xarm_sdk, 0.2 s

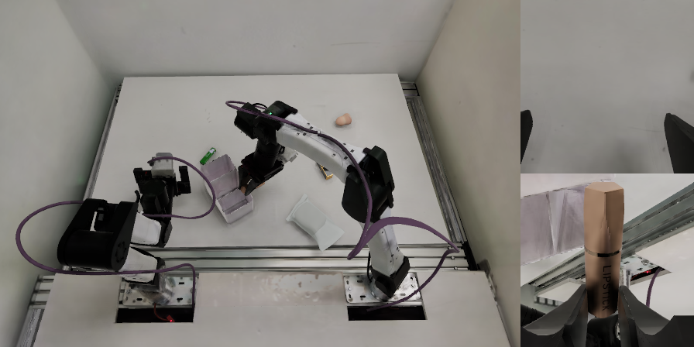R 236 61 157, -14 22 -96, -76 -65 -3, 20. L 329 308 79, 97 11 -23, 9 -99 -10, 90. Camera -175 21 939, 50 0 -86, -1 -100 -1
right.set_servo_cartesian([235.7, 60.7, 156.8, -178.0, 15.2, -49.0])
right.set_gripper_position(188)
left.set_servo_cartesian([329.1, 308.3, 79.0, -156.6, -75.8, -17.4])
left.set_gripper_position(845)

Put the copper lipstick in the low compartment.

right.set_servo_cartesian([234.7, 62.9, 157.3, -178.1, 15.5, -49.3])
right.set_gripper_position(0)
left.set_servo_cartesian([329.2, 308.3, 79.2, -156.5, -75.8, -17.5])
